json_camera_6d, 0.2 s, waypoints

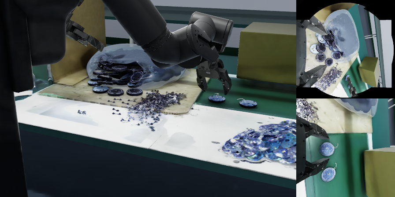R 262 -29 1369, 28 59 76, 88 16 -45, 75. L -189 -191 1380, 63 40 67, 61 29 -74, 108. Camera 485, 0 -94 -35
{"right": {"position": [0.262, -0.029, 1.369], "rotation": [0.390, -0.789, 0.474, 0.878, 0.163, -0.451], "gripper": 0.075}, "left": {"position": [-0.189, -0.191, 1.380], "rotation": [0.486, -0.872, 0.065, 0.611, 0.285, -0.738], "gripper": 0.108}}

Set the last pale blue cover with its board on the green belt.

{"right": {"position": [0.253, -0.046, 1.341], "rotation": [0.379, -0.815, 0.439, 0.877, 0.165, -0.451], "gripper": 0.077}, "left": {"position": [-0.189, -0.191, 1.380], "rotation": [0.486, -0.872, 0.065, 0.611, 0.285, -0.738], "gripper": 0.108}}
